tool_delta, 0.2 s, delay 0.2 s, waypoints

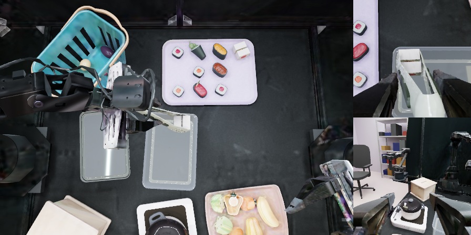R 195 407 -106, -93 0 -36, -36 -3 93, 55. L -49 464 95, 74 68 -2, -1 -2 -100, 28. Camera 707, -1 98 18, 100 1 0

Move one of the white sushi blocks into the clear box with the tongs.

R500500500499500500500 L473501522500499500472
